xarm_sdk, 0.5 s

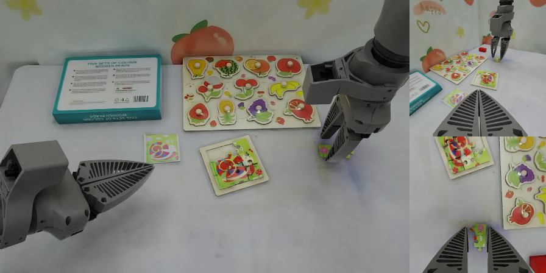R 581 -224 34, 1 0 -100, 100 -6 1, 44. L 503 115 99, 47 -74 -48, -84 -54 0, 0. Camera 256 45 584, 54 -5 -84, -4 -100 3
right.set_servo_cartesian([580.6, -224.2, 34.0, 179.5, 0.2, 86.4])
right.set_gripper_position(310)
left.set_servo_cartesian([502.9, 115.0, 98.6, -179.8, -61.2, -57.4])
left.set_gripper_position(0)

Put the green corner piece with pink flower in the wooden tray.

right.set_servo_cartesian([582.0, -229.0, 28.2, 179.7, 0.0, 82.8])
right.set_gripper_position(319)
left.set_servo_cartesian([503.0, 114.9, 98.6, -179.8, -61.2, -57.4])
